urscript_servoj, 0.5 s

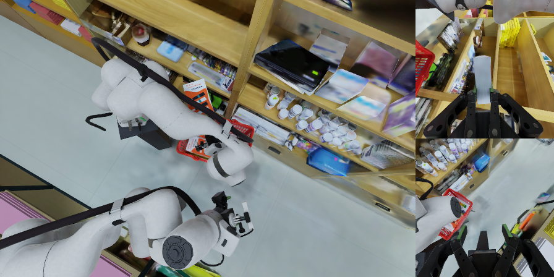R joints -3 -63 -7 -160 -3 126 -5, 348 -354 40, 48 0 -88, 1 -100 1, 90. L joints -49 33 -7 -91 40 50 117, 371 66 -55, -10 98 -18, -9 17 98, 32. Camera 287 -230 782, 6 22 -97, 96 -27 0
servoj([-0.0511, -1.1065, -0.1136, -2.8001, -0.0499, 2.1943, -0.0831]) # right
rq_move(2) # right
servoj([-0.8473, 0.5681, -0.1297, -1.5812, 0.6949, 0.8736, 2.0470]) # left
rq_move(166) # left

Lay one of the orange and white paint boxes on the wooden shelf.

rq_move(0) # right
servoj([-0.8825, 0.2461, -0.2140, -1.9989, 0.9825, 0.9526, 2.2502]) # left
rq_move(254) # left
